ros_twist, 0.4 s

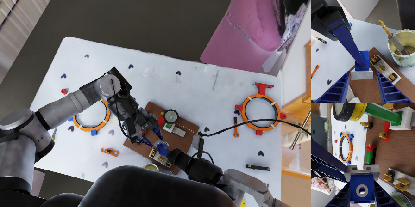R 266 -12 137, 42 74 -53, -3 -57 -82, 34. L 280 17 155, -45 -72 -53, -58 68 -45, 46. Camera 140 -12 915, 36 8 -93, 23 -97 0

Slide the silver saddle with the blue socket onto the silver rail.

right_twist: {linear: {x: 0.000, y: -0.001, z: -0.001}, angular: {x: 0.00, y: 0.00, z: 0.00}}
right_gripper: {position: 0.000}
left_twist: {linear: {x: 0.034, y: 0.089, z: 0.103}, angular: {x: -0.24, y: -0.21, z: -0.16}}
left_gripper: {position: 0.046}
